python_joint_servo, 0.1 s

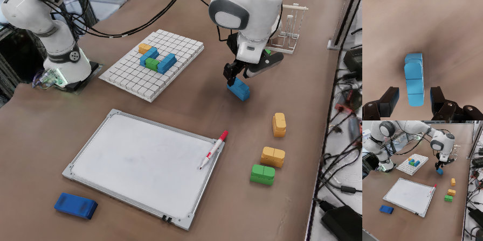R joints 4 49 4 -72 6 111 41, 690 124 67, -19 13 -97, -58 -81 0, 48. Camera 878 -592 740, -35 54 -77, 90 42 -11
arm.servo_j([0.069, 0.859, 0.076, -1.254, 0.096, 1.935, 0.721])
arm.gripper.move(0.048)

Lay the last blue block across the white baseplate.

arm.servo_j([0.065, 0.855, 0.089, -1.250, 0.102, 1.905, 0.691])
